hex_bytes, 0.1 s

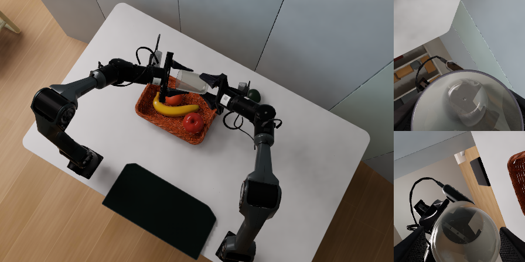R 22 1125 406, -77 27 58, -2 89 -45, 68. L -34 1139 426, 96 28 -7, 20 -48 86, 66. Camera 1391, 0 98 22, 100 0 0

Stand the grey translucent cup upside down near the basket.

800804803800800800693800800800800800800643
